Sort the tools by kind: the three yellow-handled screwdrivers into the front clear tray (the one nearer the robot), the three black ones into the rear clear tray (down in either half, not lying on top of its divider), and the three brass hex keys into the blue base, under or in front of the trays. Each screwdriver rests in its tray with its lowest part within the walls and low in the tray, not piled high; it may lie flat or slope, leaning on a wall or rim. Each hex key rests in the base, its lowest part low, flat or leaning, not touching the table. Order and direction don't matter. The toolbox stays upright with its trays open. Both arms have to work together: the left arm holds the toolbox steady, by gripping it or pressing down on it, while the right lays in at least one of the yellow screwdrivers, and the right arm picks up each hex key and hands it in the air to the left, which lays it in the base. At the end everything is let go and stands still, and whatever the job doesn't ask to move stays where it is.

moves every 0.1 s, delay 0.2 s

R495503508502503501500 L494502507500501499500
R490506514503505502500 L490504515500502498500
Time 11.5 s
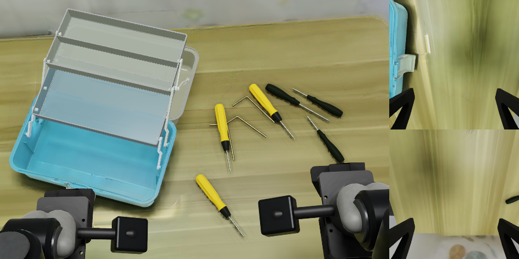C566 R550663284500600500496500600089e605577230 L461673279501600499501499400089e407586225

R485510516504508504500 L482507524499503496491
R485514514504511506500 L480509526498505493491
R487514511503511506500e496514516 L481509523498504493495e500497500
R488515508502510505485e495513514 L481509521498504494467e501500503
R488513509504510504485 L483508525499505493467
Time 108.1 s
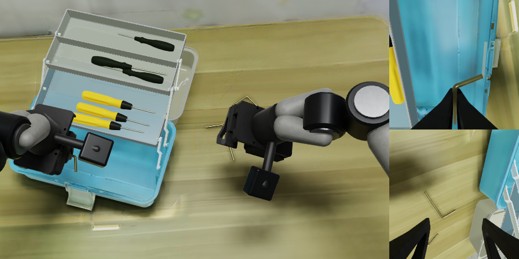C566 R519691326454589509412454512056e586630253 L449692322513599505473508404003e414603242

R501511503508494486500 L499535504
R501508503505495490500 L499531500
R501509503505495489500 L502525500
R502511503505494487500 L503519504
R501511500504495490500 L501515505
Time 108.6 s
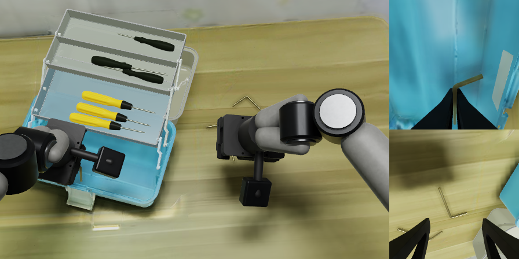C566 R520698327475595518403475497056e583630255 L447708322501600506475506403003e419612246

R502511502504495489500 L501509502501500500514
R504512503505494486500 L501503502501500500511
R500511501503495489500 L500499504502500500509
R500508501501497495500 L499499503
R504508502 L499499503
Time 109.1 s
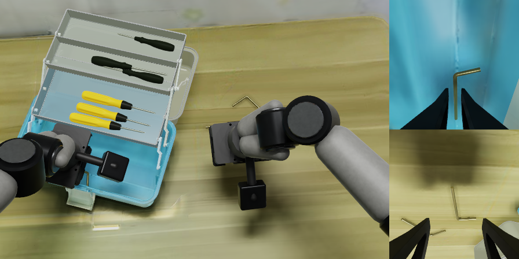C566 R521703329492597525401495487056e579631257 L448713322501600506474506404013e421615247

R503509500 L499499502
R500508499
R499508498
R500508498
R500509498500499499500
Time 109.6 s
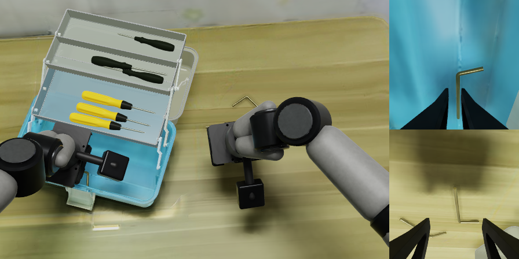C566 R521706330495596526401499486056e577631258 L448713323501600508474508404013e421615247

R500507498
R500506496
R500505496
R501505496
R501505496
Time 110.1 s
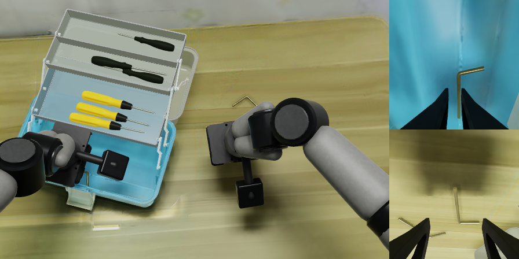C566 R521707331495596527401499485056e576631258 L448713323501600508474508404013e421615247

R501505496
R501505497
R501503498
R501501499
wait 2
R499502499500499500487
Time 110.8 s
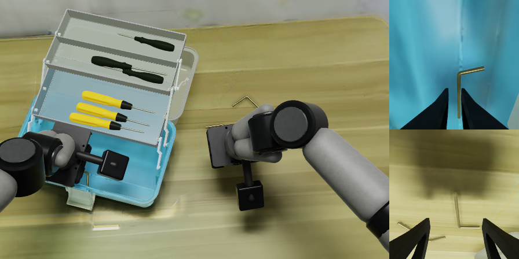C566 R521708330496596526401500485056e576632258 L448713323501600508474508404013e421615247

R499504498500498500487
R501506498500498500493
R501505498
R501505498499498499488
R500506498499497499487
